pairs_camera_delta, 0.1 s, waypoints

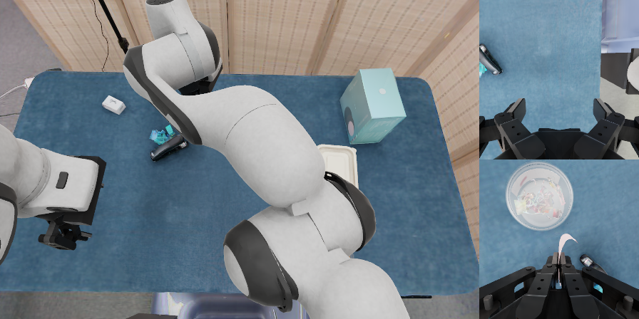R -120 -143 820, 7 50 87, -31 84 -45, 2. L -271 91 524, 2 37 93, -6 93 -37, 85. Camera 831, 1 -36 -93

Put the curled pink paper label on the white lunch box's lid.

R: position x=-3 y=-3 z=+1 rotation rx=+0.6 ry=-0.5 rz=-0.6 grip=-1
